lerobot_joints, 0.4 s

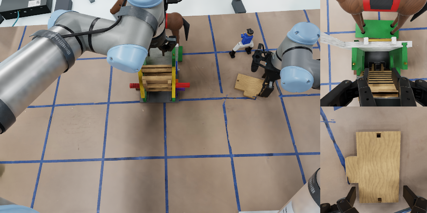R joints 73 -63 107 -135 -90 276, 591 -416 13, -1 0 -100, 93 -37 0, 87. L joints -111 -115 -82 -58 95 -18, 635 15 217, 26 -1 -96, -4 -100 0, 45. Camera 175 -20 791, 40 4 -91, -2 -100 -5
{"right_j1.pos": 73.2, "right_j2.pos": -62.7, "right_j3.pos": 106.6, "right_j4.pos": -134.8, "right_j5.pos": -90.0, "right_j6.pos": 275.6, "right_grip.pos": 99, "left_j1.pos": -110.9, "left_j2.pos": -114.9, "left_j3.pos": -82.3, "left_j4.pos": -57.6, "left_j5.pos": 95.0, "left_j6.pos": -18.4, "left_grip.pos": 51}

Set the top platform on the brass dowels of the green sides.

{"right_j1.pos": 73.2, "right_j2.pos": -62.1, "right_j3.pos": 107.0, "right_j4.pos": -135.8, "right_j5.pos": -90.0, "right_j6.pos": 275.6, "right_grip.pos": 100, "left_j1.pos": -110.9, "left_j2.pos": -114.9, "left_j3.pos": -82.3, "left_j4.pos": -57.6, "left_j5.pos": 95.0, "left_j6.pos": -18.4, "left_grip.pos": 51}
